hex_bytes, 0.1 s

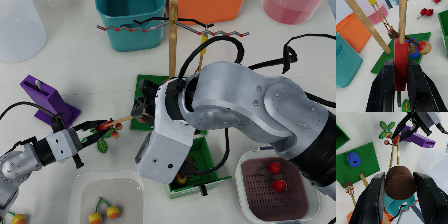R -31 383 189, -48 83 27, -84 -53 15, 31. L -129 544 244, 83 18 53, 39 49 -78, 12. Camera 682, 0 89 45, 100 0 0

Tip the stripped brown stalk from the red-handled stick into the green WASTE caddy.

7DA8047FE800800800D9B80080080080081B7FBFFF
